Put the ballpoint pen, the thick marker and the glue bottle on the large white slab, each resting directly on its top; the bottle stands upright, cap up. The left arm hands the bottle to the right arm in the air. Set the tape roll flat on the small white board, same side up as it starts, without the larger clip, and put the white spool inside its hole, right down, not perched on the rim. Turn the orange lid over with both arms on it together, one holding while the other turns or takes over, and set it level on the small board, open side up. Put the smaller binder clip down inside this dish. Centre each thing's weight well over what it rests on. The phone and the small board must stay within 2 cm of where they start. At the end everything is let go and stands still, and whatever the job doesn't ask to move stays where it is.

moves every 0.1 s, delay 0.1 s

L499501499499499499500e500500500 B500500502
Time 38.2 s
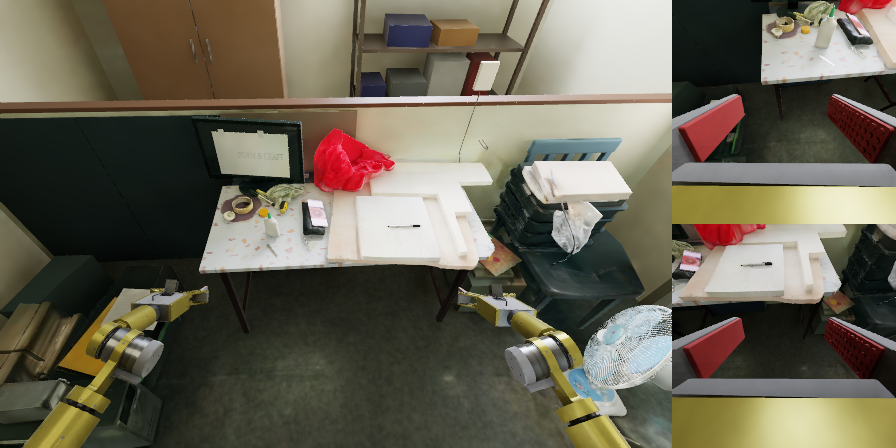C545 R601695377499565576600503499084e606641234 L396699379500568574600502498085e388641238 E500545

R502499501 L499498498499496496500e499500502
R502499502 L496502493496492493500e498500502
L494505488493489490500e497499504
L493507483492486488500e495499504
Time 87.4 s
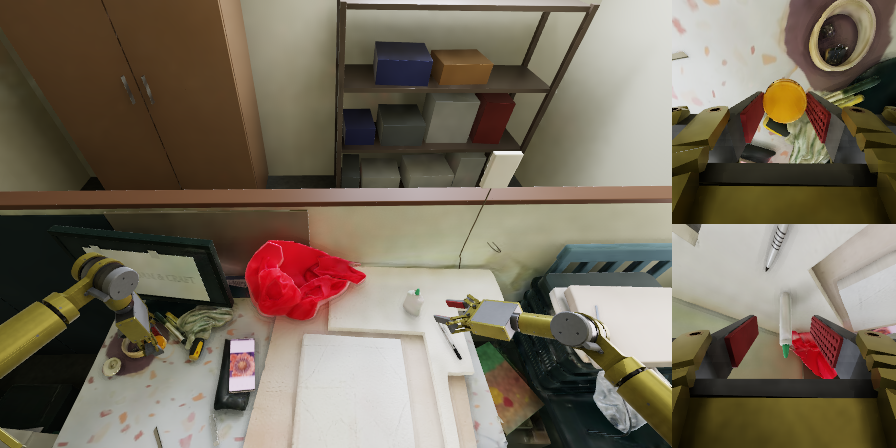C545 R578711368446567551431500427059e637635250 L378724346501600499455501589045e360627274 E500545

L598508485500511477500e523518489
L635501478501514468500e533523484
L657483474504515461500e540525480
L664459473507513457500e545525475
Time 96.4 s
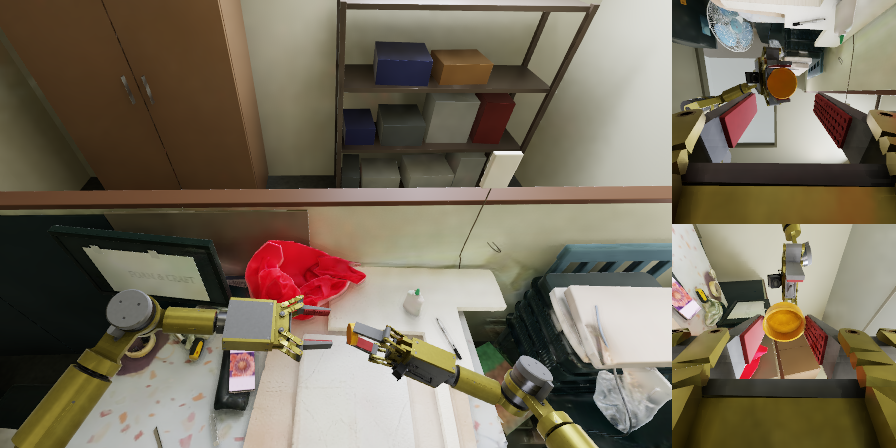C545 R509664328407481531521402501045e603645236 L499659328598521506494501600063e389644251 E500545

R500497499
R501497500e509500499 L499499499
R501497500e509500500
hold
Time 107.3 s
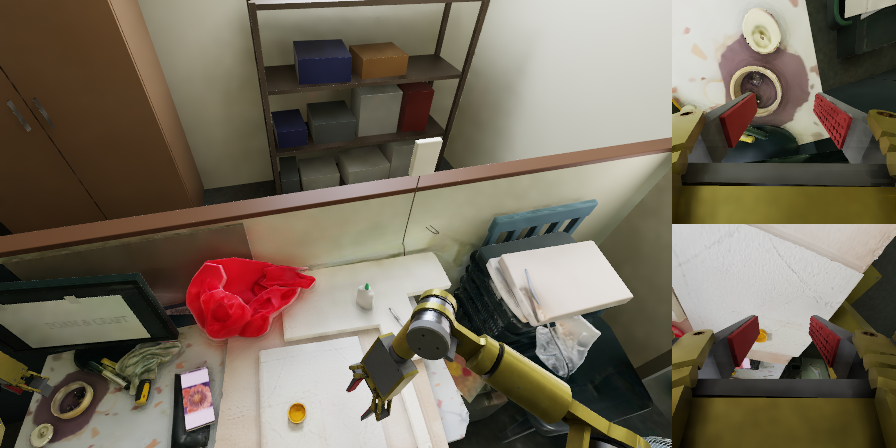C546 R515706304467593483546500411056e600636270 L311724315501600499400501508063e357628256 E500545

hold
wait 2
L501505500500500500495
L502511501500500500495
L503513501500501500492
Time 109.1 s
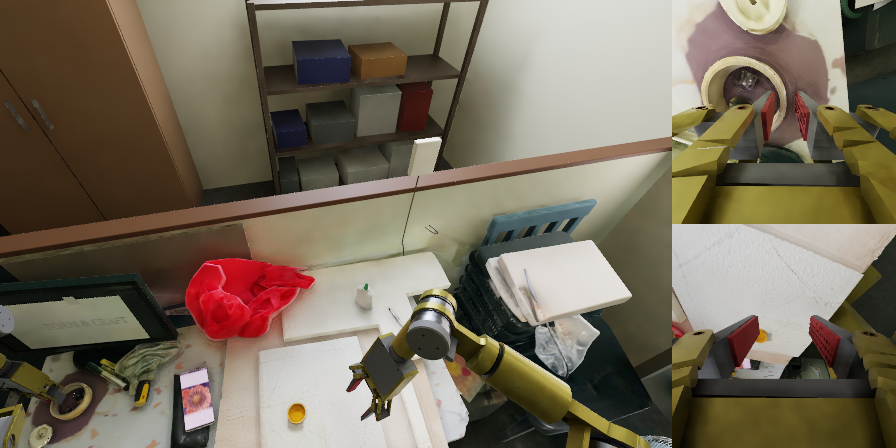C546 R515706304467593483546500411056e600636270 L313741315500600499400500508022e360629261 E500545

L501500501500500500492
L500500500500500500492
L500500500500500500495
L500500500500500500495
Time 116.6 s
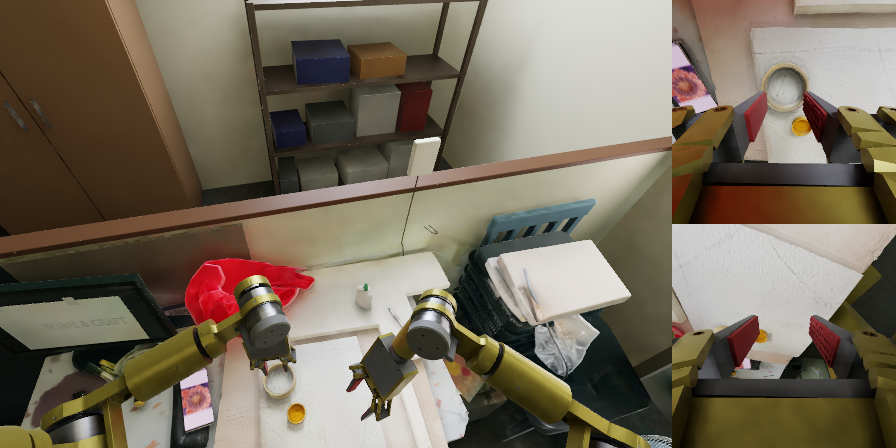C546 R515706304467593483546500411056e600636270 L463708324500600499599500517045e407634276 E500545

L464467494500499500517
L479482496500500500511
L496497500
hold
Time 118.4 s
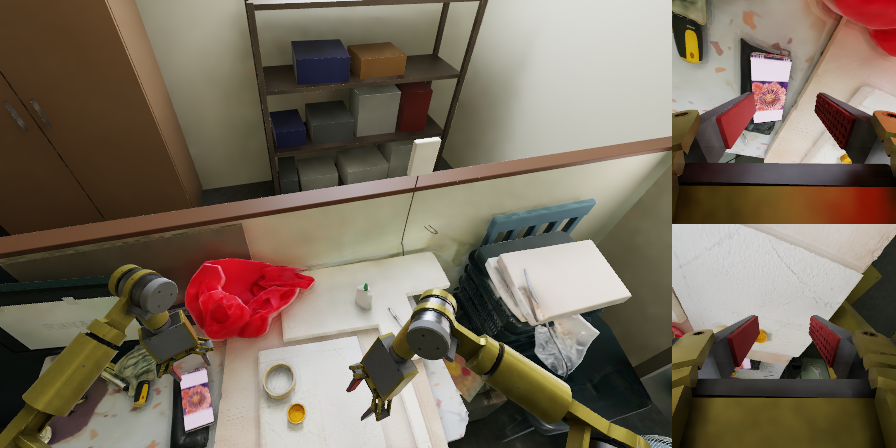C546 R515706304467593483546500411056e600636270 L407718325509599490584498555065e386639260 E500545

L420523479499482501500e484501476
L419519474500482502500e485501475
L419516469500483502500e487500477
L421512466500484503500e487499478
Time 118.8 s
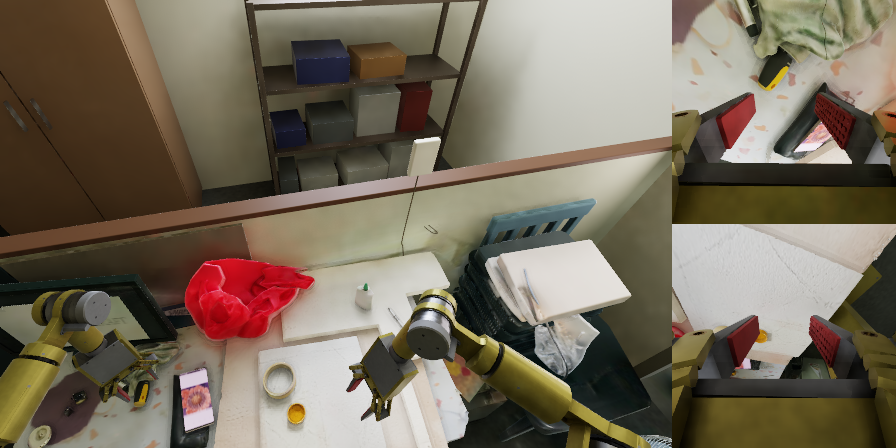C546 R515706304467593483546500411056e600636270 L372727317510599492566500575065e379640250 E500545

L425509464501484503500e488498479
L430506463502486504500e491498480
L437502462501487504500e492498481
L445500464501488504500e493498484
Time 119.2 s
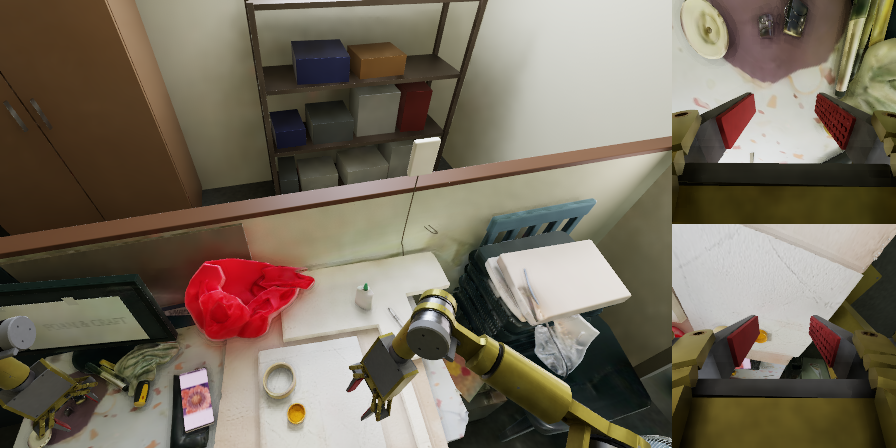C546 R515706304467593483546500411056e600636270 L340730302506600496548500588065e374639241 E500545

L453498469502490504500e495498486
L464498474502493503500e496498489
L474498480501495502500e497499493
L485499488500497501500e498499497
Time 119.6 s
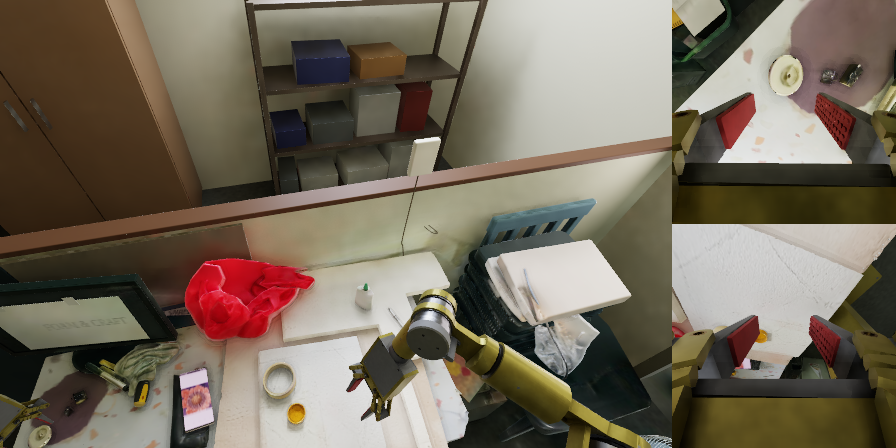C546 R515706304467593483546500411056e600636270 L322730290501600499536500593065e372638235 E500545

L495500496e499500499
hold
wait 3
L499504504
L498509507
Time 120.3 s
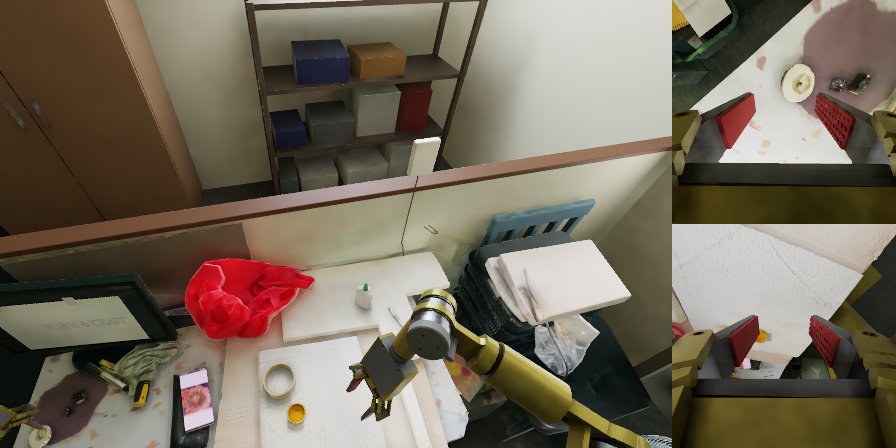C546 R515706304467593483546500411056e600636270 L319730288501600499534501594065e372638235 E500545

L498511508
L498511508
L498510508
L498510507
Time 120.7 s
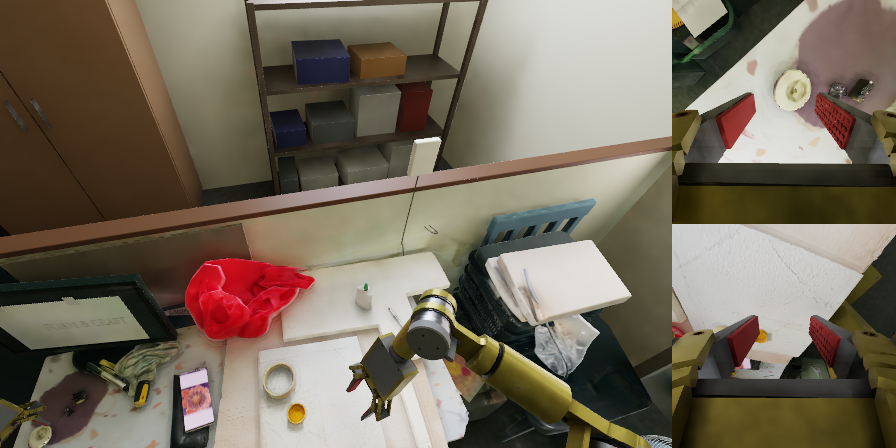C546 R515706304467593483546500411056e600636270 L318735291501600499535500594065e370638238 E500545

L499511505
L499512502
L500510501
L500507500
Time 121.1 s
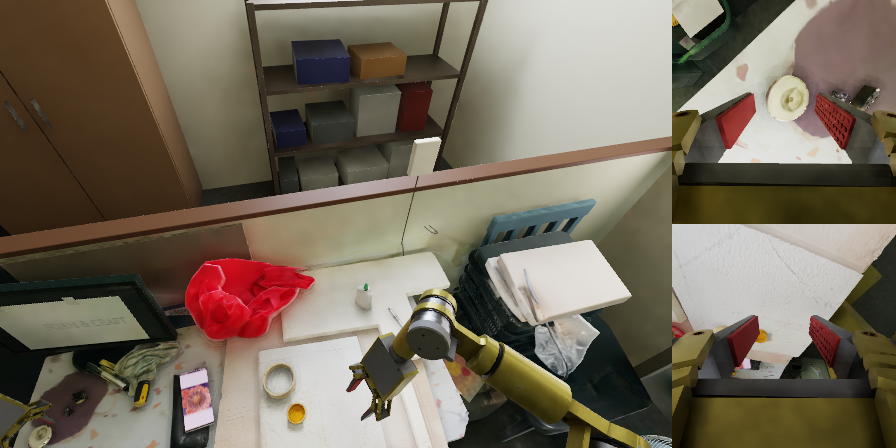C546 R515706304467593483546500411056e600636270 L318740293501600499534501594065e369637240 E500545

L500503500500499500495
L501500500500499500495
L501500500500500500492
L500500500500500500492
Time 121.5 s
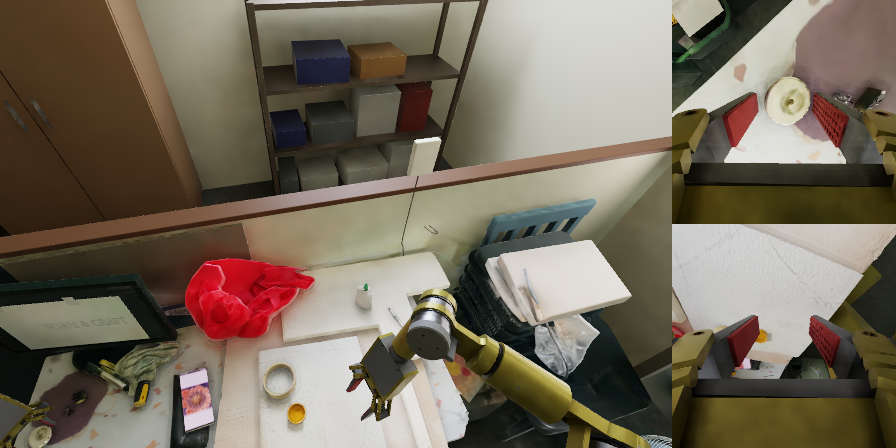C546 R515706304467593483546500411056e600636270 L317741293501600499534501594060e369637241 E500545

L500500500500500500492
L500500500500500500492
L500500500500500500492
L500500500500500500492
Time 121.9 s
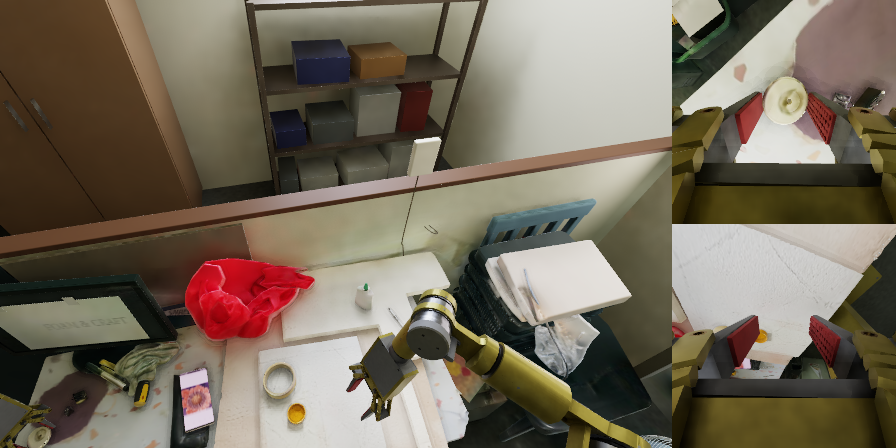C546 R515706304467593483546500411056e600636270 L317741293501600499534501594050e369637241 E500545

L500500500500500500492
L500500500500500500495
L500500500500500500495
L502484501500500500506
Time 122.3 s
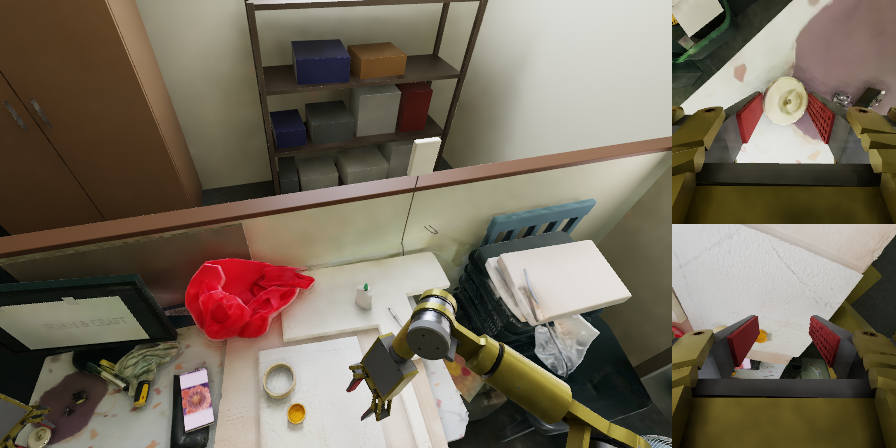C546 R515706304467593483546500411056e600636270 L317741293501600499534501594049e369637241 E500545

L505467501
L518464504
L531466507
L535468508
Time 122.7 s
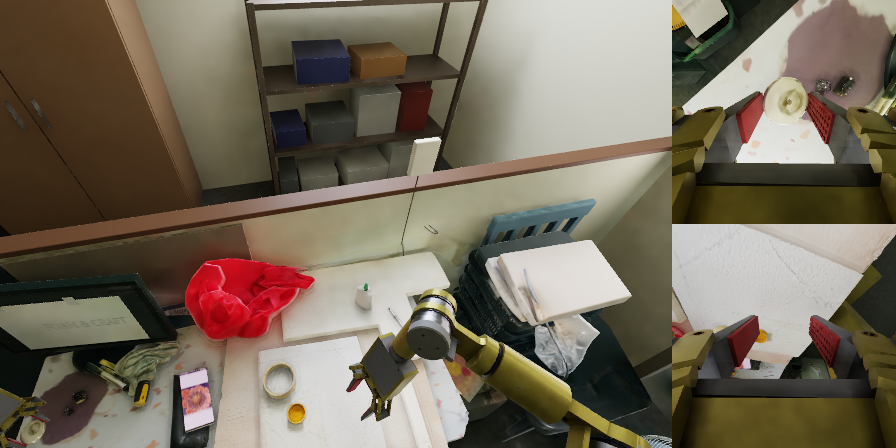C546 R515706304467593483546500411056e600636270 L322728294500600499534501594049e373639239 E500545

L536468508
L536468508
L536468508
L536468508
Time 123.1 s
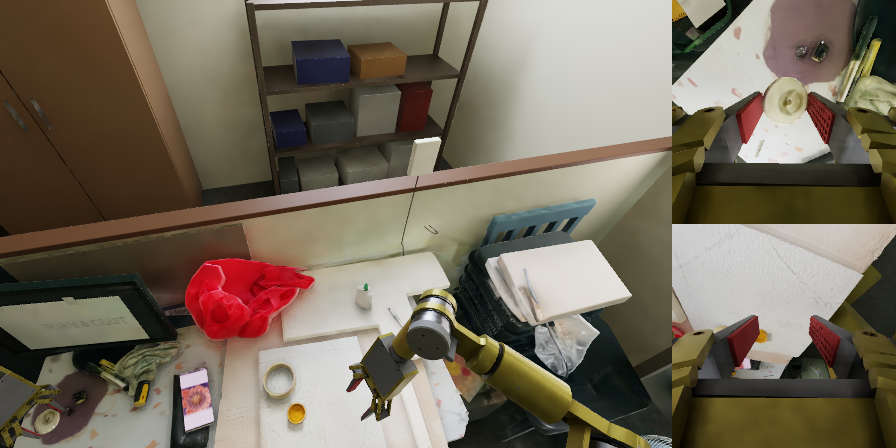C546 R515706304467593483546500411056e600636270 L338713296500600499534501594049e382641239 E500545

L536468509
L520482506
L505496503
hold
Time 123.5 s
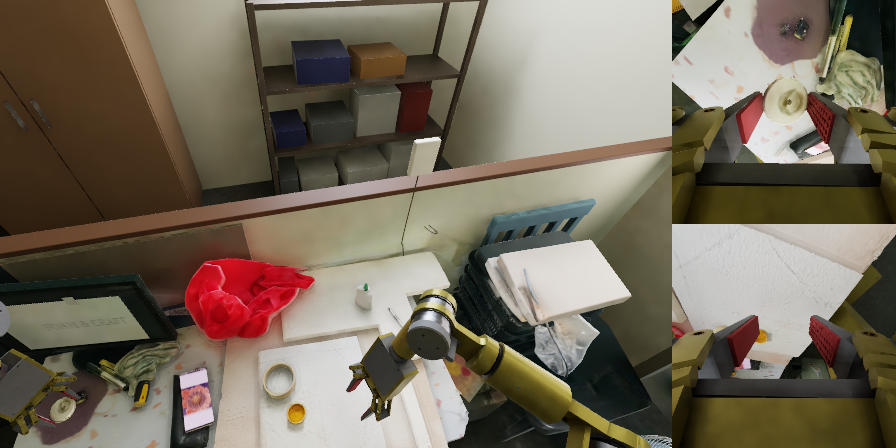C546 R515706304467593483546500411056e600636270 L350704299501600499534500594049e389642241 E500545

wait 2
L502501502500501500500e500500501
L510503509500505499500e500500503
L520505518500509498500e500500506
L530507526500514498500e501500509
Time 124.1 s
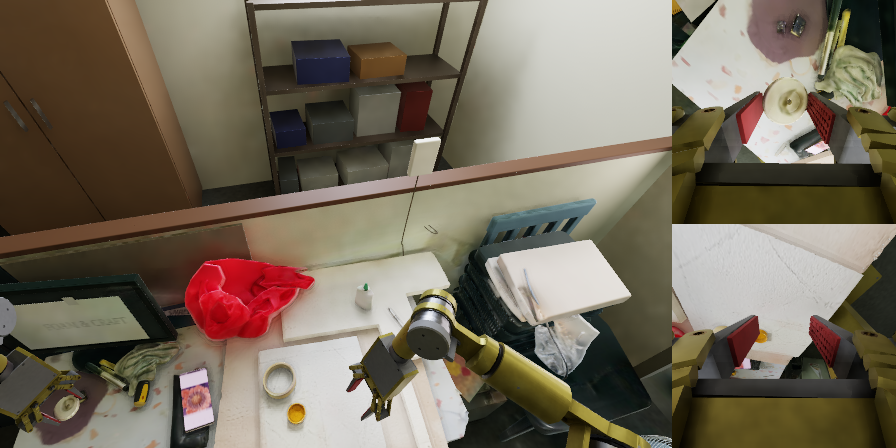C546 R515706304467593483546500411056e600636270 L353704301501600499539501592049e389642242 E500545

L541508532501518497500e503500512
L551509535501521497500e503500514
L559509535501524497500e503499517
L566508534501527497500e505499519
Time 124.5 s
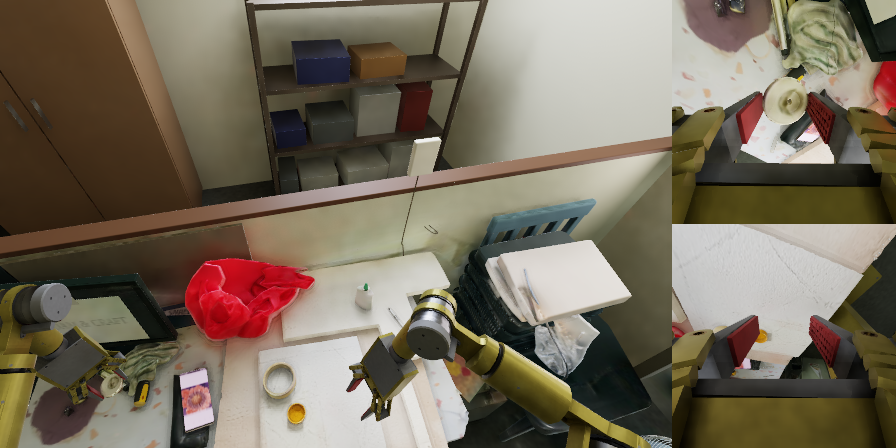C546 R515706304467593483546500411056e600636270 L372708315505600499563498577049e389642248 E500545

L572507531501528497500e506498521
L576506525501530498500e506497522
L577505519501531499500e508497522
L577505512501531499500e509496522
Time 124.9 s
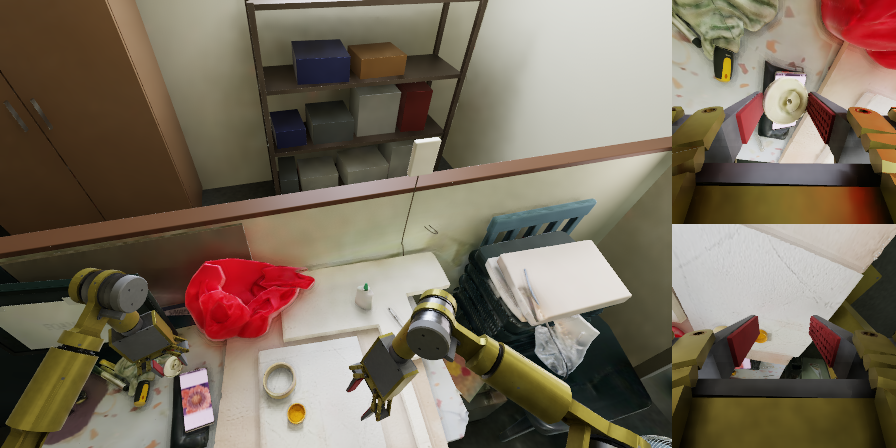C546 R515706304467593483546500411056e600636270 L404712327508600497590494543049e392641256 E500545

L574504505502530500500e510496520
L569504499502529501500e510495519
L563504494502529502500e511495519
L556504490502527502500e511495517
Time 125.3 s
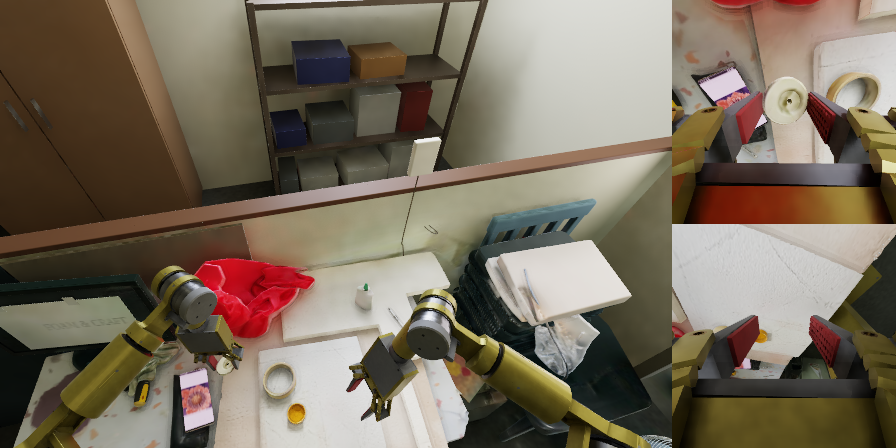C546 R515706304467593483546500411056e600636270 L435714327506600496600494498049e397639264 E500545

L548504488502524502500e510495515
L540504487502522503500e510495513
L532504488502519503500e509495511
L524503490502515502500e507496508
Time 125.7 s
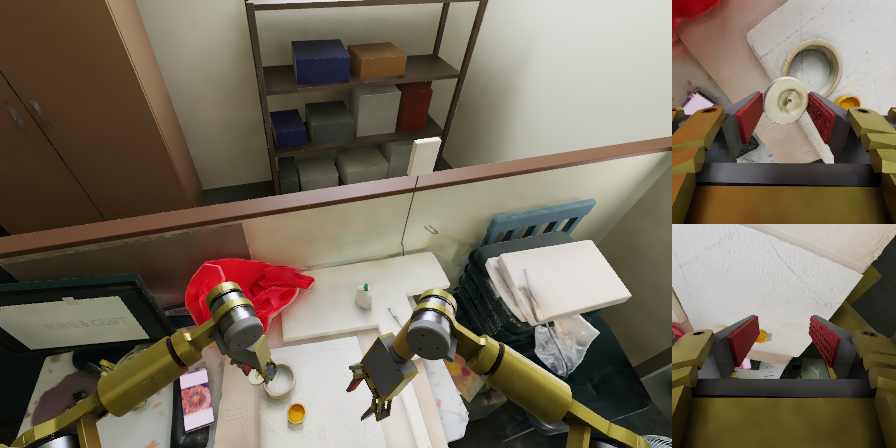C546 R515706304467593483546500411056e600636270 L455716322501600497593498463049e401637270 E500545

L516503492501510502500e505497505
L508502495501506501500e503498503
L503500499e500500501
hold
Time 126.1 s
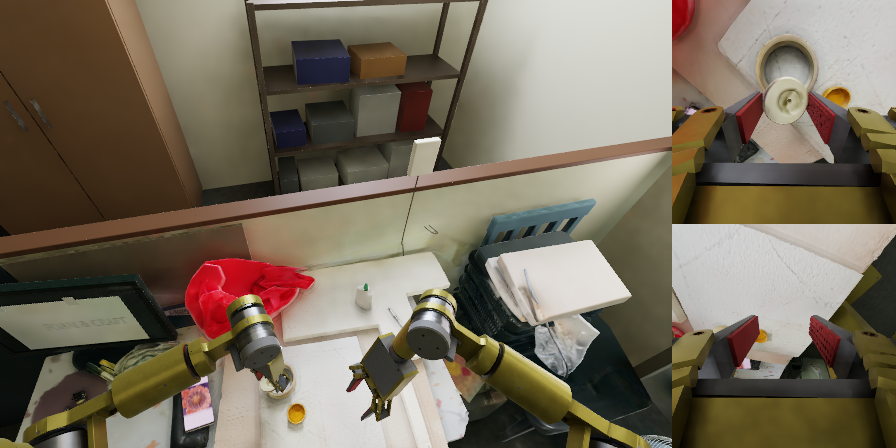C546 R515706304467593483546500411056e600636270 L461717319499600499587500450049e403636273 E500545

hold
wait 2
L502503503
L505506507
L505507509
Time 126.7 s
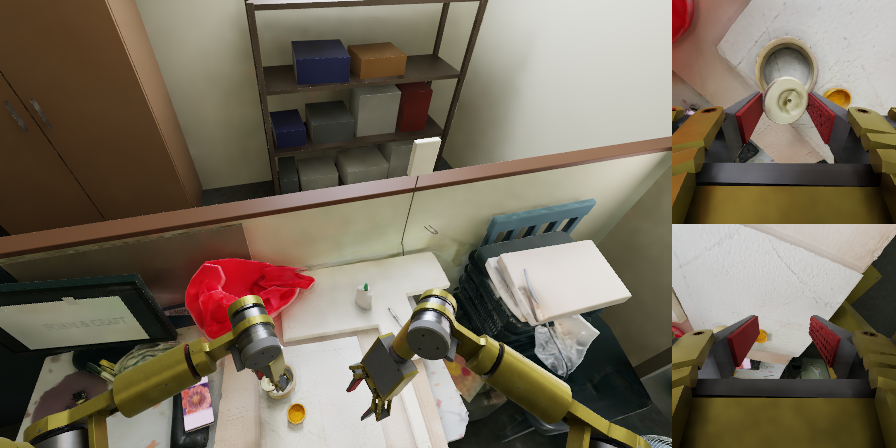C546 R515706304467593483546500411056e600636270 L461718320499600499587500450049e404636273 E500545

L505506510
L505507509e512498502
L505507509e512498502
L504508505
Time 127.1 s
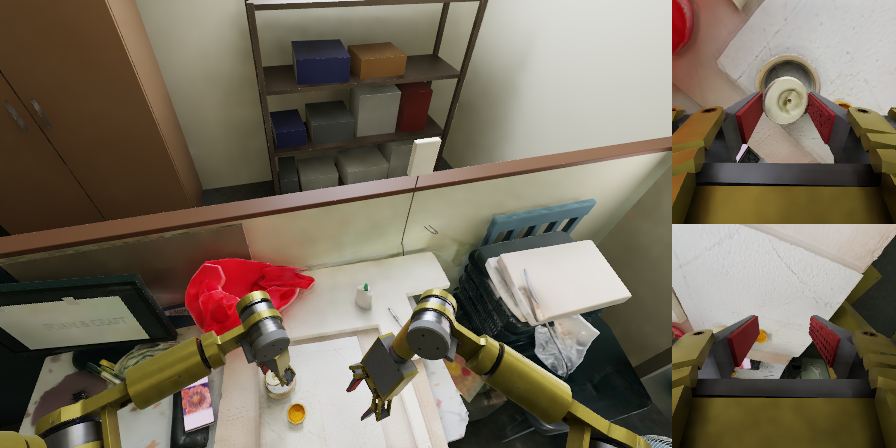C546 R515706304467593483546500411056e600636270 L463721324499600499587500450049e407635275 E500545

L501511501
L500509500
L500506500
L500502500500500500514
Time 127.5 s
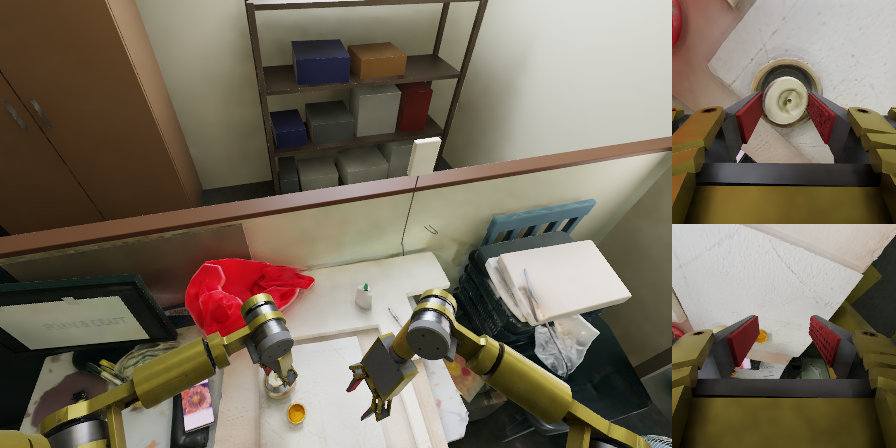C546 R515706304467593483546500411056e600636270 L464725325499600499587500450049e408635275 E500545

L500500500500500500513
L500500500500500500510
hold
hold
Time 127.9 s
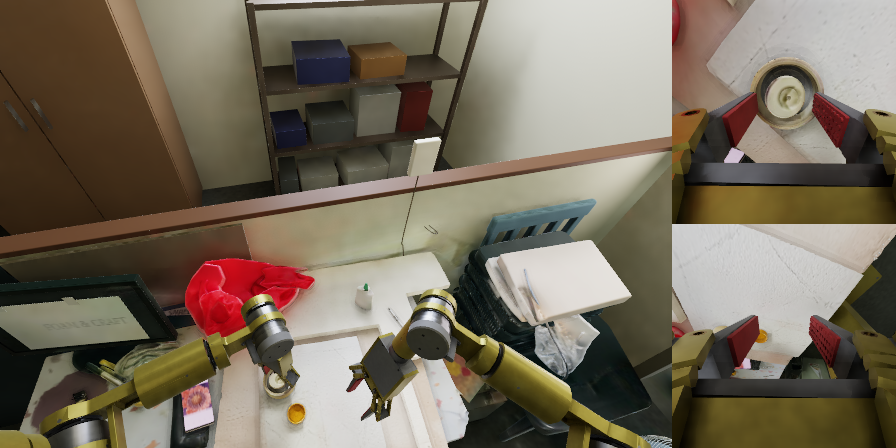C546 R515706304467593483546500411056e600636270 L464725325499600499587500450061e408635275 E500545

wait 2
L498484500
L495468499
L483465498
L471467495
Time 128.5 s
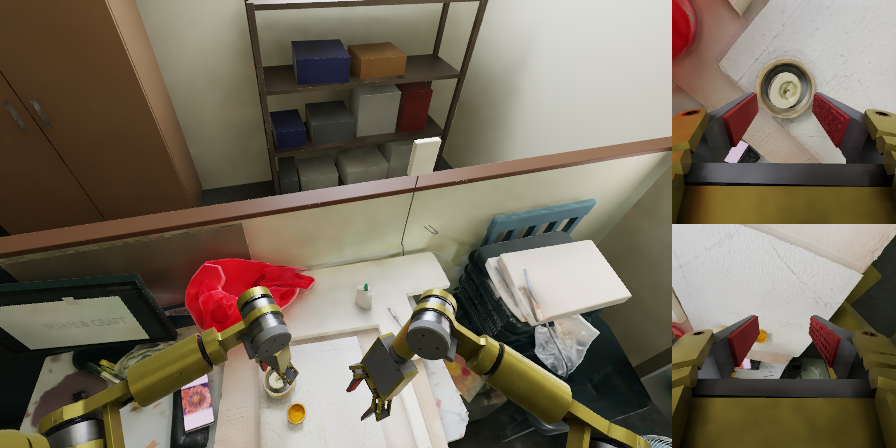C546 R515706304467593483546500411056e600636270 L463716324500600499586500449061e406635275 E500545

L466468494
L465468494
L480482497
L496497500
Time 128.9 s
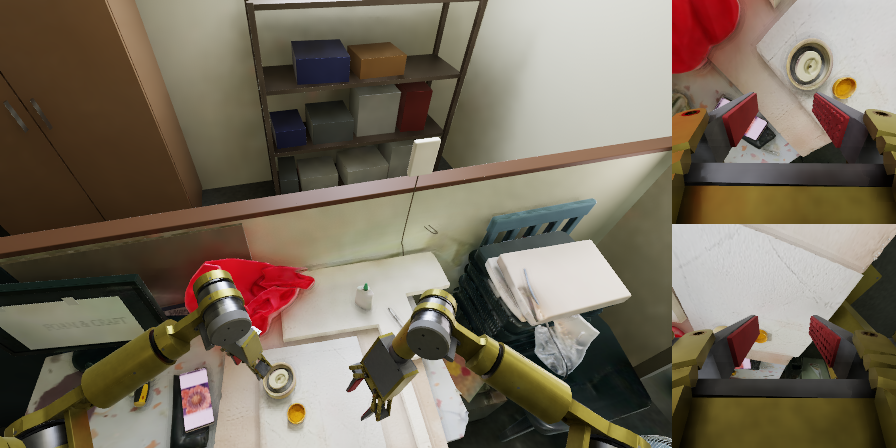C546 R515706304467593482546500411056e600636270 L449703322499600499587500450061e397636274 E500545

hold
hold
L497502500e499500500
L487507499498500500500e494501496
L474515497495500500500e489503492
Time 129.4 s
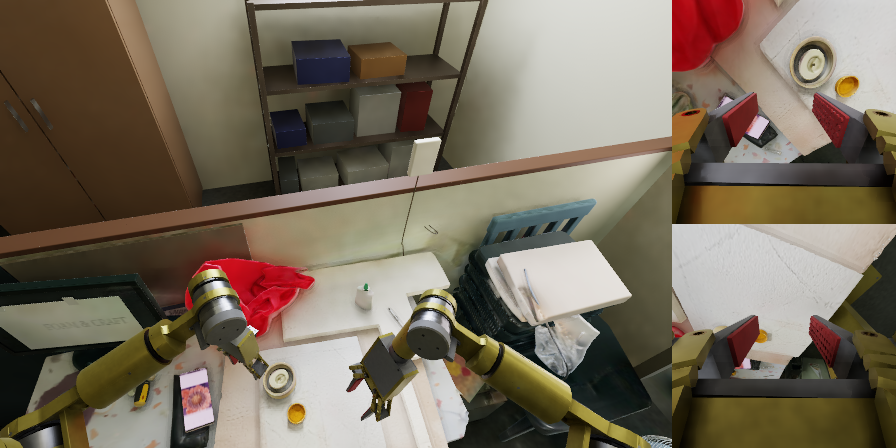C546 R515706304467593483546500411056e600636270 L447703322500600499586500450061e395636273 E500545

L461522497494499499500e482504488
L449525495494499499500e476504483
L438528492494499499500e472504479
L429528490494498498500e469502476
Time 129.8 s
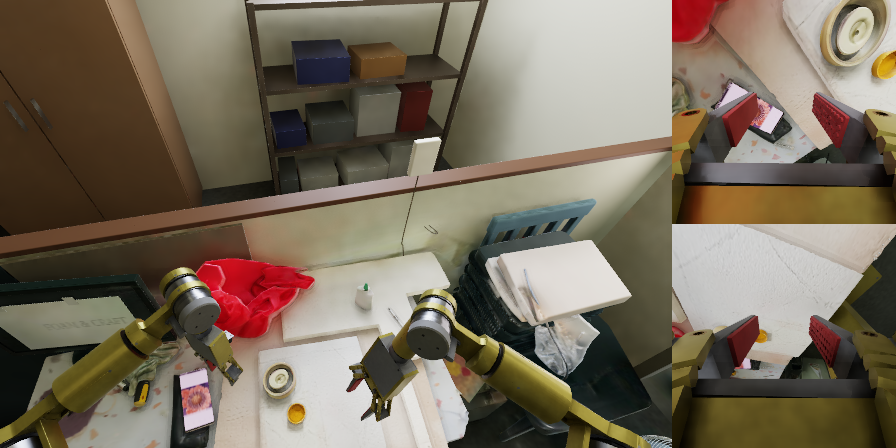C546 R515706304467593483546500411056e600636270 L429713321501600490586494450061e387637267 E500545

L420527488495498498500e467500473
L413523487498498498500e466498471
L408518485499497498500e467496470
L405513483500498499500e469494471
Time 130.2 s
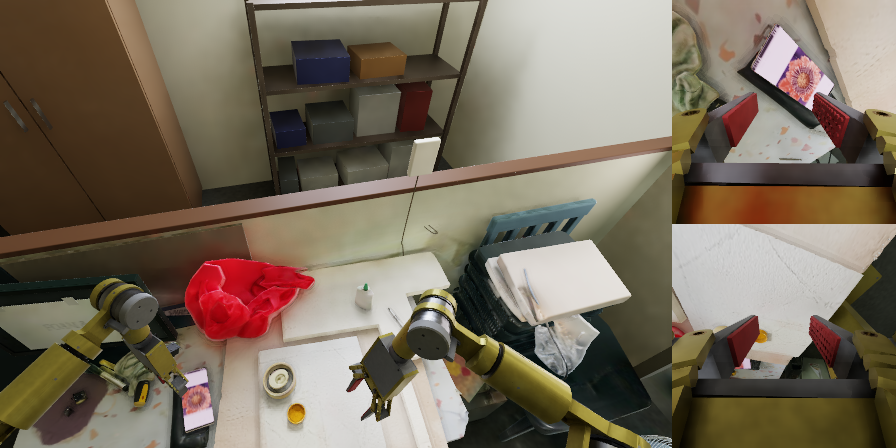C546 R515706304467593483546500411056e600636270 L394723317506599485586487451061e373637256 E500545

L406506483503498501500e470492472
L408500483504498502500e472490472
L412495483505499502500e475489476
L420490485506500503500e479489478
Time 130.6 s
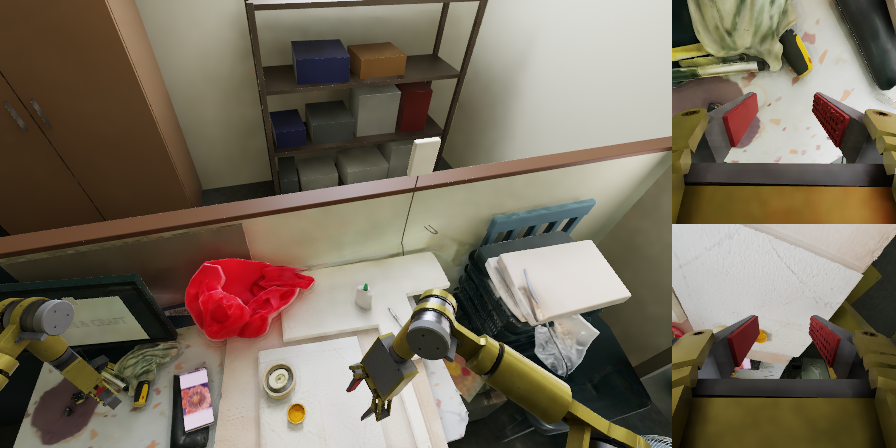C546 R515706304467593483546500411056e600636270 L354725311506599490587490451061e360634245 E500545

L430487486505500504500e482490482
L443487489504500504500e486491487
L459489492503500503500e490493490
L477493495502500501500e495496494
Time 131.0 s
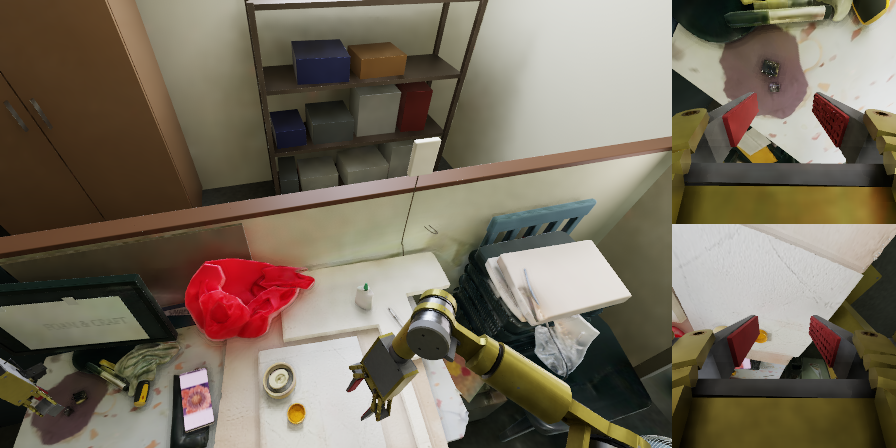C546 R515706304467593483546500411056e600636270 L326720307501600498587498450061e353630238 E500545

L491498498e498499498
L498500500
hold
hold
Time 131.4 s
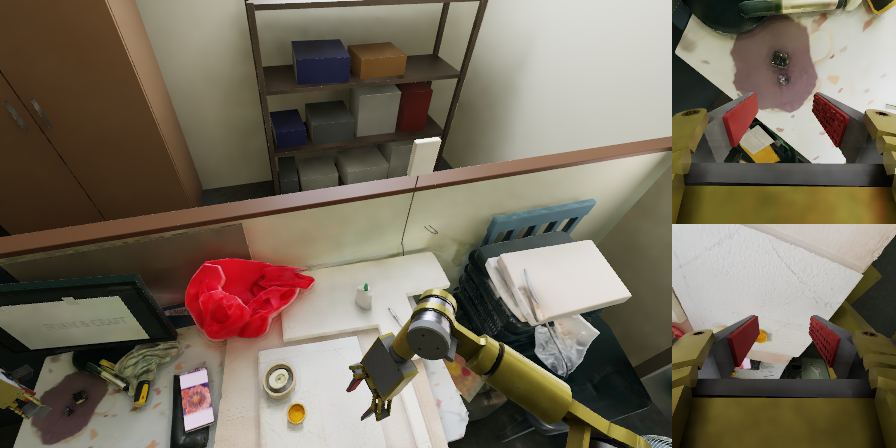C546 R515706304467593483546500411056e600636270 L322719306501600499587499450061e352629237 E500545

hold
L501506501
L501511502500502501500
L502513501500503500495
L502514501500502500495
L501513502500502500492
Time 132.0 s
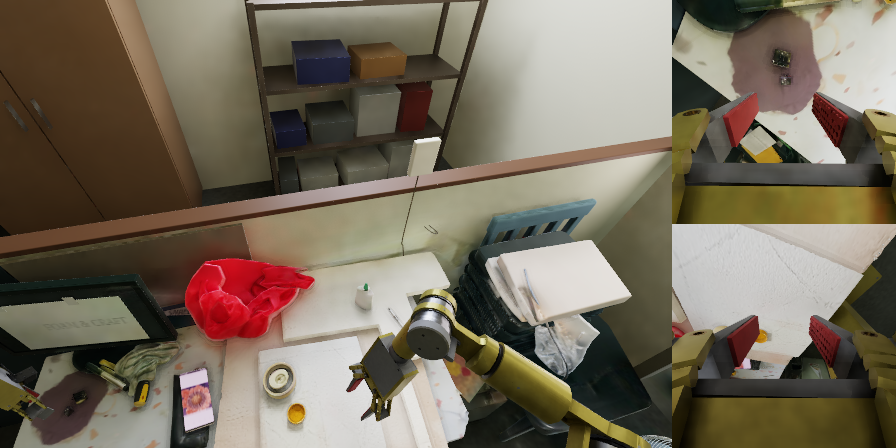C546 R515706304467593483546500411056e600636270 L322723306500600499585500448058e352629238 E500545

L501513502500502500495
L501508501
L501508501500501500495
L501512502500502500500
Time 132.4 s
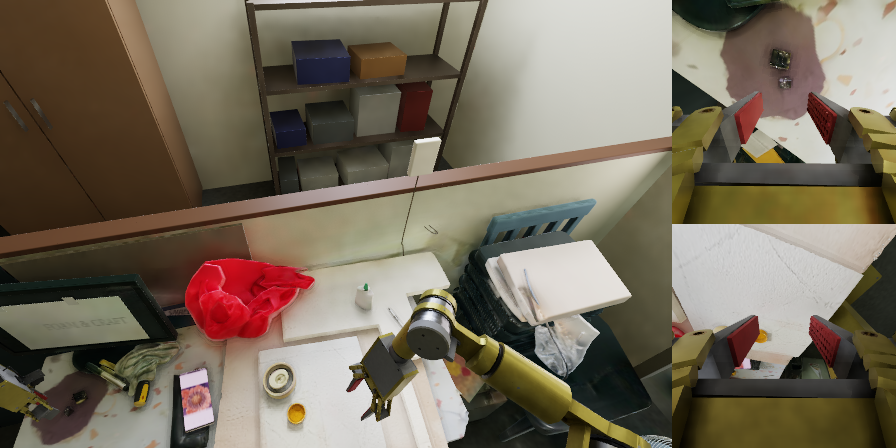C546 R515706304467593483546500411056e600636270 L322728307499600499584500446050e353629239 E500545

L501513502500502500493
L501513503
L502513502500502500494
L502513502
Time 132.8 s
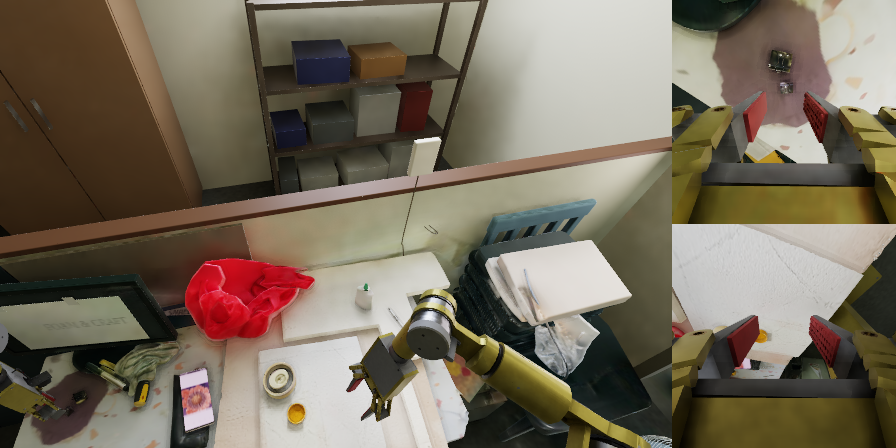C546 R515706304467593483546500411056e600636270 L323734308499600499583500444042e353630240 E500545

L501513502500502500500
L501513501
L501514501
L500514500
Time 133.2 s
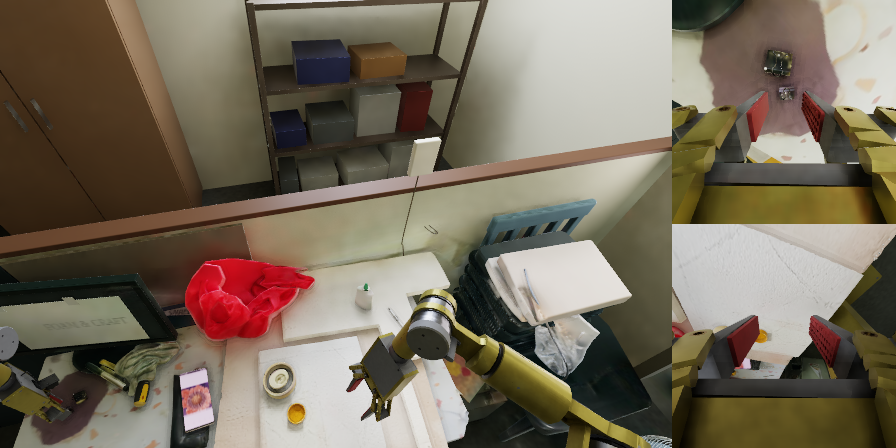C546 R515706304467593483546500411057e600636270 L323740308499600500581500442039e354630242 E500545

L500509500
L501506500
L500503501500500500495
L500501500499500500495
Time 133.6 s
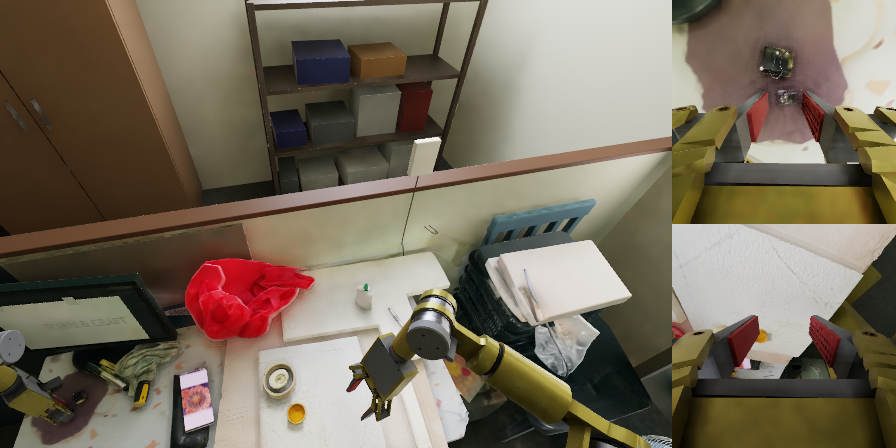C546 R515706304467593483546500411057e600636270 L323743308499600499581500442038e355630244 E500545

L500500500500500500492
L500500501500500500492
L500500500500500500492
L500500500500500500492
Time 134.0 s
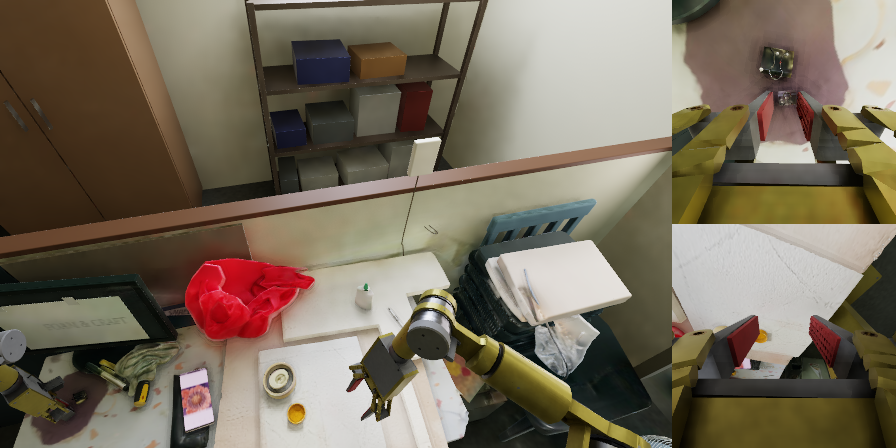C546 R515706304467593483546500411057e600636270 L323744308499600499581500442025e355630245 E500545

L500500500500500500492
L500500500500500500492
L500500500500500500493
L500500500500500500495
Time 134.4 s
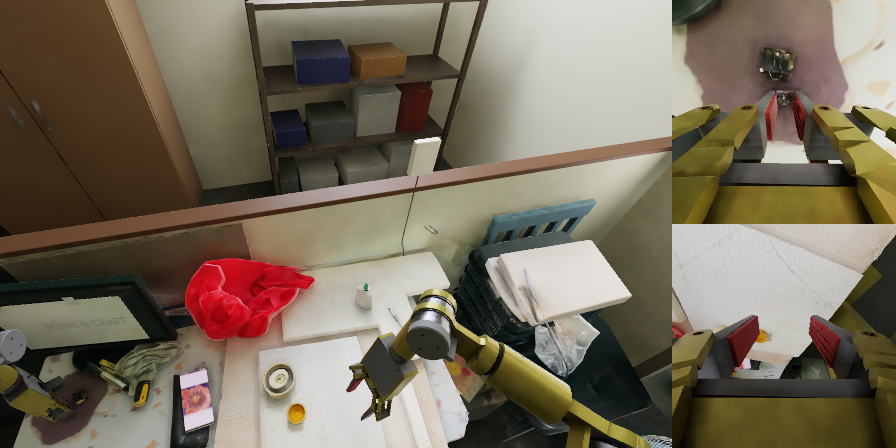C546 R515706304467593483546500411057e600636270 L323744308499600499581500442018e355630245 E500545

L500500500500500500495
L503483500500500500506
L505467501
L517465504
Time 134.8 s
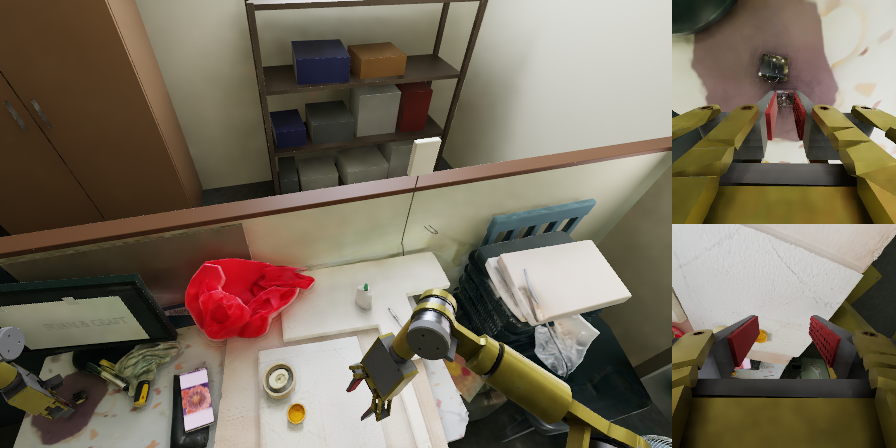C546 R515706304467593483546500411057e600636270 L325739309500600499581499442018e355631243 E500545

L530466506
L535468507
L536468508
L537468508
